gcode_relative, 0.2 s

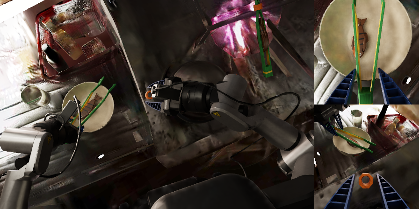R 396 -40 117, 43 65 -62, 88 -45 14, 46. L 403 252 6, 22 -26 -94, -76 -65 0, 46. Camera 183 9 1001, 19 -7 -98, -32 -95 0

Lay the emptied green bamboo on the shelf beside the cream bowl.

T1 G91 G1 X-5.3 Y-6.2 Z14.7 A0.0 B-0.1 C-0.1 S47.4
T2 G91 G1 X0.0 Y0.0 Z0.0 A0.0 B0.0 C0.0 S46.6
